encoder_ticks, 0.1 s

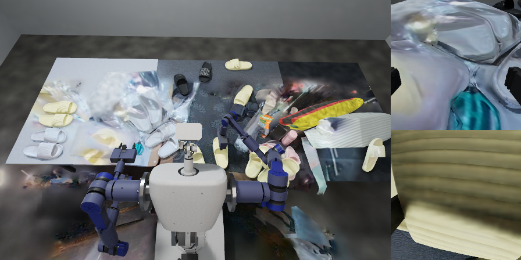R joints -5 72 46 -92 45 113 132, 426 -222 56, -11 -1 -99, -99 -8 11, 69. L joints 72 92 -80 -124 23 29 -16, 383 437 143, 94 1 -35, 0 -100 -2, 82. Camera -183 -27 1412, 48 0 -88, 1 -100 1
1995,2865,2567,999,2558,3335,3552,69,2867,3091,1143,635,2308,2379,1864,82

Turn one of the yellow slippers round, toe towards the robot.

2020,2868,2594,966,2580,3393,3569,27,2868,3088,1141,635,2305,2379,1863,82
